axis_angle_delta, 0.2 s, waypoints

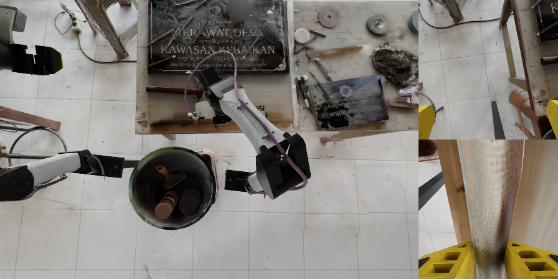R 243 -160 84, 0 -12 -99, 99 15 -1, 23. L 276 349 317, 45 -2 -89, -1 -100 2, 94. Camera 59 -98 817, 12 -3 -99, 11 -99 4

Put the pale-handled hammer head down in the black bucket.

right position: 0.0 0.2 0.0; rotation: 0.49 -0.47 -0.74 0.7; gripper: 0.0
left gripper: 9.4
